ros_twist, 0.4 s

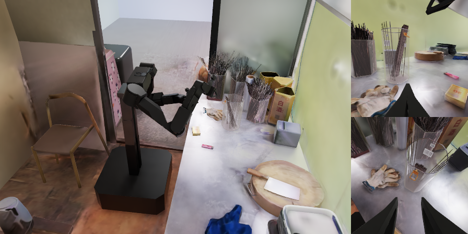R 643 -45 310, 58 51 -63, 71 -70 10, 35. L 522 142 126, 78 -58 22, -60 -80 0, 0. Base. Camera 572 -1666 1214, -10 82 -56, 99 12 0

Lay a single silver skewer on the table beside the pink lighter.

right_twist: {linear: {x: 0.000, y: 0.000, z: 0.000}, angular: {x: 0.00, y: 0.00, z: 0.00}}
right_gripper: {position: 0.034}
left_twist: {linear: {x: 0.000, y: 0.000, z: 0.000}, angular: {x: 0.00, y: 0.00, z: 0.00}}
left_gripper: {position: 0.000}
cmd_vel: {linear: {x: 0.045, y: 0.016}, angular: {z: 0.061}}
